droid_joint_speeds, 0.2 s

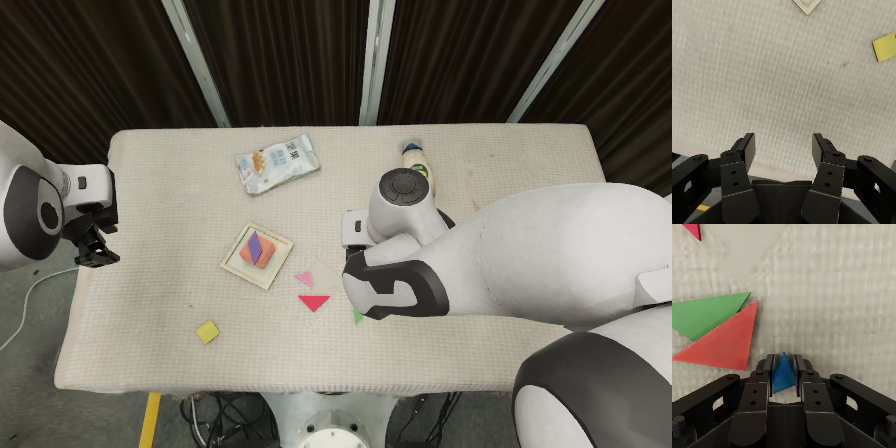R joints 1 19 15 -141 -13 159 -107, 453 -109 25, -1 0 -100, 100 -3 -1, 17. L joints 28 -5 -10 -143 -2 139 47, 437 395 169, 0 0 -100, -95 -30 0, 51. Camera 173 -24 850, 41 2 -91, 2 -100 -1

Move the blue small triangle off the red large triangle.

[0.01, -0.10, 0.03, -0.04, 0.10, -0.06, 0.19, 0.66, 0.00, 0.00, 0.00, 0.00, 0.00, 0.00, 0.00, 0.40]
